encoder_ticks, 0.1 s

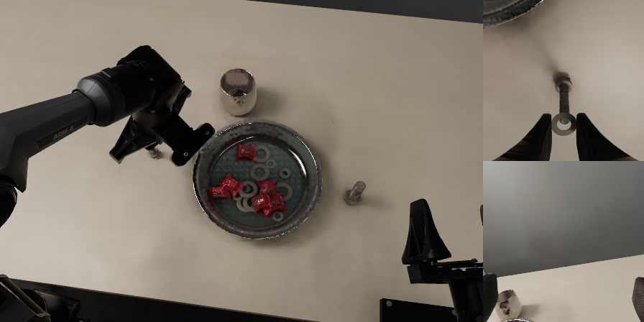R joints 11 1 -1 18 5 1, 180 -257 249, 98 20 4, 20 -93 -31, 100. L joints -22 104 -68 14 60 86, 312 179 88, 12 21 -97, -85 53 1, 18. Camera -13 -19 741, 42 6 -91, 13 -99 0
2171,2055,2036,2251,2101,2061,100,1794,3235,1275,2211,2734,3027,18

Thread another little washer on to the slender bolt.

2171,2055,2036,2251,2101,2061,100,1795,3239,1282,2215,2727,3029,12
